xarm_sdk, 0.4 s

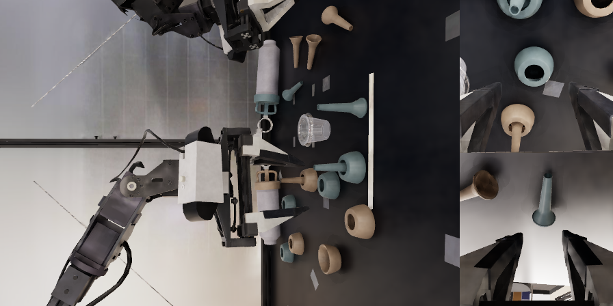R 74 -217 51, -52 -9 -85, 21 -98 -3, 31. L 90 58 51, 0 0 -100, -26 96 0, 54. Camera -311 7 198, 99 2 -14, -14 0 -99
right.set_servo_cartesian([73.8, -216.6, 50.8, -177.9, 31.7, 13.4])
right.set_gripper_position(456)
left.set_servo_cartesian([90.2, 57.8, 51.0, 179.8, 0.2, -164.8])
left.set_gripper_position(782)

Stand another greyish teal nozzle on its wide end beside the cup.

right.set_servo_cartesian([75.4, -218.2, 45.2, -180.0, 34.7, 10.5])
right.set_gripper_position(465)
left.set_servo_cartesian([90.2, 57.8, 51.3, 179.8, 0.2, -164.8])
left.set_gripper_position(785)
